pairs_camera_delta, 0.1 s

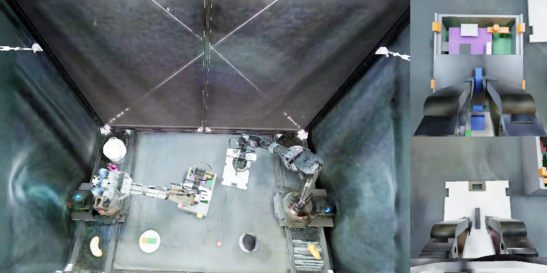R 173 171 1249, -13 80 58, -97 -22 8, 19. L -37 257 1156, 10 2 100, 97 22 -10, 7. Camera 1251, 2 -45 -89

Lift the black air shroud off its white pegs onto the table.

R: position x=-33 y=-6 z=-28 rotation rx=+3.4 ry=+2.4 rz=+3.4 grip=-1 | L: position x=+4 y=-17 z=-34 rotation rx=+0.0 ry=+1.2 rz=-0.1 grip=-7
